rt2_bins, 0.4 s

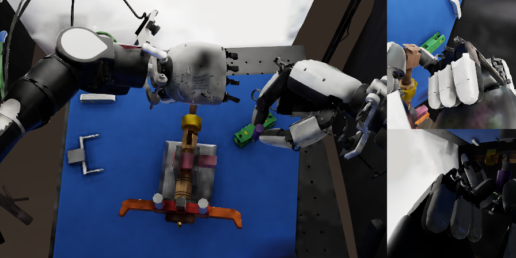R 449 -93 141, -32 94 -16, -95 -33 -3, 10, tips 47 91 64, 49 54 69, 27 75 4, 40 74 -11, 54 71 -26. L 547 8 93, -12 -6 -99, -8 -99 7, 16, tips 31 -95 69, 28 -55 72, 13 -73 13, 26 -76 -3, 41 -77 -15. Camera 174 17 684, 46 -1 -89, -2 -100 0

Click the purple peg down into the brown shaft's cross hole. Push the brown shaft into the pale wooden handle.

0 128 128 128 128 128 128 255 128 128 128 128 128 128 128 128 128 128 128 128 128 128 128 118 130 128 127 125 129 232 128 128 128 128 128 128 128 128 128 128 128 128 128 128 128
